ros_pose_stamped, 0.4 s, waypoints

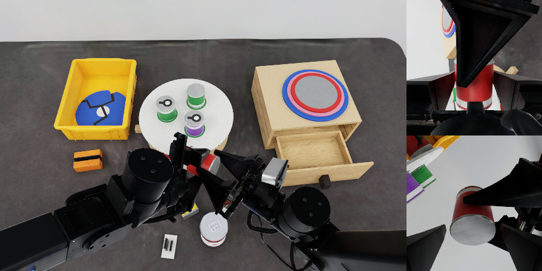R 263 -15 202, 59 80 10, -71 46 53, 69. L 266 -3 192, 62 -59 -51, -53 16 -83, 49. Camera 6 -3 734, 51 0 -86, -1 -100 -1
right_pose: {position: {x: 0.2633, y: -0.0147, z: 0.2023}, orientation: {x: -0.126, y: 0.659, z: 0.505, w: 0.542}}
right_gripper: {position: 0.0694}
left_pose: {position: {x: 0.2655, y: -0.0031, z: 0.1923}, orientation: {x: -0.441, y: 0.750, z: -0.473, w: 0.137}}
left_gripper: {position: 0.0488}

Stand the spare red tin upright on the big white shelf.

right_pose: {position: {x: 0.2481, y: -0.0315, z: 0.1986}, orientation: {x: -0.132, y: 0.663, z: 0.506, w: 0.536}}
right_gripper: {position: 0.0697}
left_pose: {position: {x: 0.2521, y: 0.0159, z: 0.1946}, orientation: {x: -0.390, y: 0.770, z: -0.471, w: 0.182}}
left_gripper: {position: 0.0050}
